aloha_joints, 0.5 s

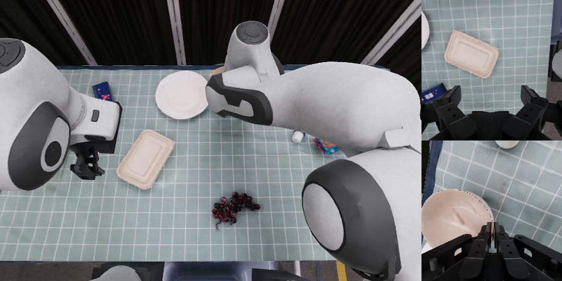R joints 7 29 12 -111 -9 147 45, 623 -36 102, 13 6 -99, -90 -41 -15, 5. L joints 0 -41 1 -154 0 113 44, 326 257 297, -1 -1 -100, -100 -3 1, 85. Camera 156 1 867, 36 2 -93, 8 -100 0
[0.008, -0.707, 0.019, -2.693, 0.002, 1.974, 0.773, 1.00, 0.116, 0.502, 0.214, -1.937, -0.165, 2.573, 0.786, 0.05]

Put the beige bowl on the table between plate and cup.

[0.008, -0.707, 0.019, -2.693, 0.002, 1.974, 0.773, 1.00, 0.058, 0.517, 0.209, -2.004, -0.162, 2.654, 0.721, 0.00]
